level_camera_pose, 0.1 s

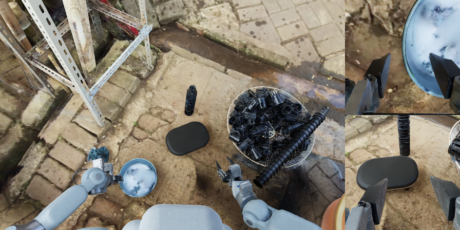R 238 1220 296, -28 51 81, 95 0 33, 54. L -264 1392 229, 15 98 14, 96 -17 21, 47. Camera 1519, 1 92 39, 100 -1 0
R560805324472551581595500533054 L434848307515598514596483521047

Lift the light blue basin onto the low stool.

R560805324472551581594500533055 L433853308514598511596483522042
